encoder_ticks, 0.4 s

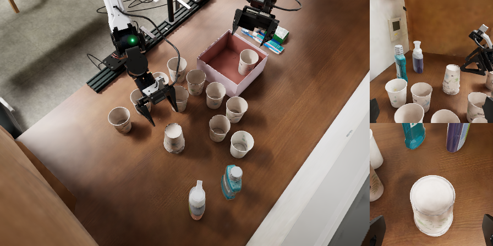R joints -27 79 34 10 -12 -9, 354 -398 138, 79 -19 -59, -23 -97 1, 81. L joints -23 111 62 46 53 1, 407 -68 251, 25 -97 -2, -97 -25 2, 91. Camera 665 -661 871, -30 35 -89, 76 65 0
1736,2944,2434,2159,1916,1950,81,1789,3308,2758,2573,2653,2059,91

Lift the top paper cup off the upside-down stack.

1752,3044,2472,2217,1933,1964,81,1789,3308,2758,2574,2653,2059,92
